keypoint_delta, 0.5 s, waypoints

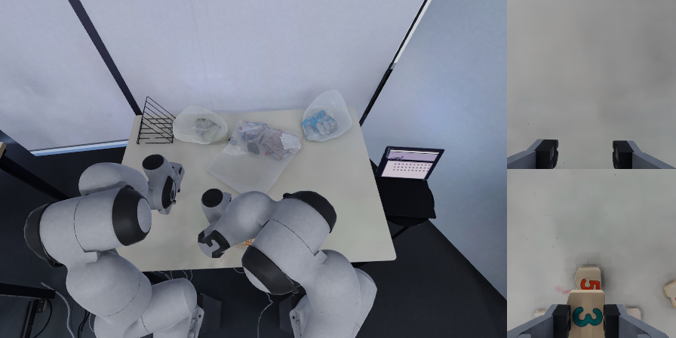R -136 1094 336, 0 100 0, 20 0 98, 24. L -332 1061 448, 1 100 -1, 21 0 98, 41. Camera 1158, 0 88 48, 100 1 0

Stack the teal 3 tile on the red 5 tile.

R490521502502501504498501495 L500500500500500500500500500
